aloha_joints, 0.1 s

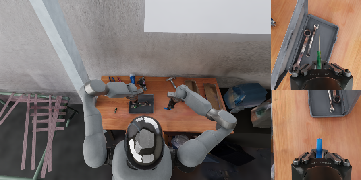R joints 6 40 -61 84 14 -33 -64, 497 -240 74, 2 20 -98, 99 -10 0, 17. L joints -36 -74 110 -82 -97 36 15, 509 29 81, 7 -19 -98, -93 -36 0, 11. Camera -151 22 1343, 55 2 -83, 4 -100 -1
[-0.635, -1.289, 1.924, -1.438, -1.687, 0.624, 0.263, 0.11, 0.101, 0.694, -1.057, 1.466, 0.246, -0.579, -1.111, 0.17]

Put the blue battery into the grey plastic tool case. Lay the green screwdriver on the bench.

[-0.693, -1.245, 2.008, -1.510, -1.795, 0.579, 0.194, 0.00, 0.097, 0.735, -1.052, 1.467, 0.253, -0.616, -1.098, 0.00]
